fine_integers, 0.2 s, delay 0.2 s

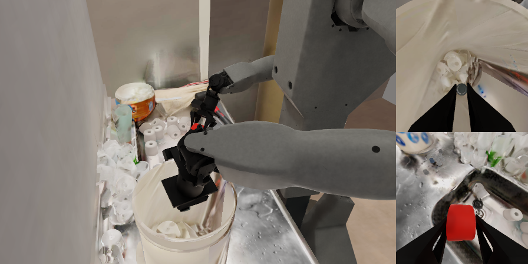R 396 -131 214, 49 51 -71, 72 -70 -1, 52. L 505 376 372, 11 -28 -95, -95 -32 -1, 21. Base. Camera 547 841 909, -13 -81 -58, -99 15 0
39573,-13125,21446,-24453,-10276,-10041,5178,50490,37602,37210,23956,-17242,3801,2056,0,0,0

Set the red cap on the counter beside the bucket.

38322,-7370,21442,-23632,-11516,-9657,1194,49788,38742,31581,24293,-18470,1927,0,0,0,-3
